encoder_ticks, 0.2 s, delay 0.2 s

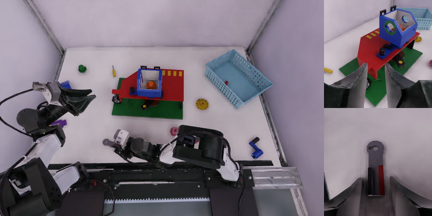R joints 75 123 48 57 7 3, 148 177 18, 36 88 -31, 93 -38 0, 43. L joints 24 66 20 69 73 -23, 284 250 251, 62 -77 13, -78 -62 0, 24. Camera -89 -10 837, 47 -2 -88, -2 -100 1
2902,3450,2595,2692,2124,2078,43,2319,2798,2279,2836,2884,1784,24

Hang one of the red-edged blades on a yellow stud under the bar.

2900,3474,2619,2716,2125,2071,44,2319,2798,2279,2836,2884,1784,23
